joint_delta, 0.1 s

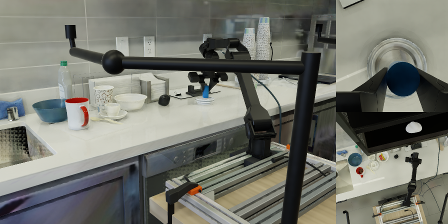R joints -24 132 127 -64 0 0, 487 -214 72, 33 -15 -93, -41 -91 0, 26. Camera -594 855 397, 76 -59 -28, -61 -79 0

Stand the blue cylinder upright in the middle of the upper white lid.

R501503475529501502495
